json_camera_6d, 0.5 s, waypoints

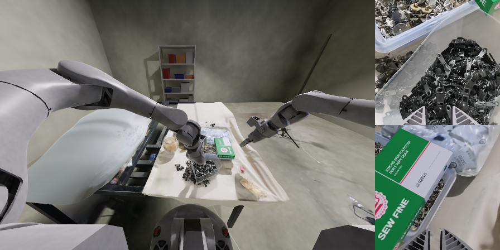R 373 136 713, -21 57 80, 91 -19 37, 11. L 74 246 647, 20 66 73, 83 28 -48, 25. Base. Camera 621, 0 -87 -50
{"right": {"position": [0.373, 0.136, 0.713], "rotation": [-0.366, -0.799, 0.477, 0.908, -0.194, 0.372], "gripper": 0.011}, "left": {"position": [0.074, 0.246, 0.647], "rotation": [0.519, -0.701, 0.489, 0.832, 0.280, -0.479], "gripper": 0.025}, "base": [0.000, 0.000, 0.000]}

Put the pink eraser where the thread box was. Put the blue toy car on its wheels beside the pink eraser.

{"right": {"position": [0.372, 0.155, 0.684], "rotation": [-0.169, -0.793, 0.586, 0.980, -0.075, 0.182], "gripper": 0.025}, "left": {"position": [-0.019, 0.205, 0.644], "rotation": [0.398, -0.716, 0.574, 0.907, 0.212, -0.364], "gripper": 0.026}, "base": [0.000, 0.000, 0.000]}
